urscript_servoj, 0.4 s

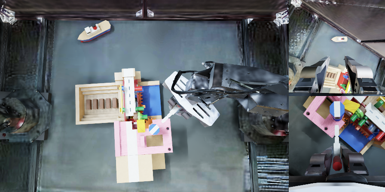R joints -12 -3 12 13 72 122, 24 -93 206, -19 17 -97, 72 70 -2, 13. L joints 59 -40 10 1 90 118, 196 361 394, 44 -24 -86, 39 -81 43, 32. Camera 0 1 699, 12 0 -99, 1 -100 0
servoj([-0.2066, -0.0535, 0.2123, 0.2300, 1.2645, 2.1268]) # right
rq_move(201) # right
servoj([1.0246, -0.6995, 0.1665, 0.0224, 1.5695, 2.0673]) # left
rq_move(121) # left

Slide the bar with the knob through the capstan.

servoj([-0.1985, -0.0460, 0.1843, 0.2312, 1.2690, 2.1164]) # right
rq_move(255) # right
rq_move(120) # left
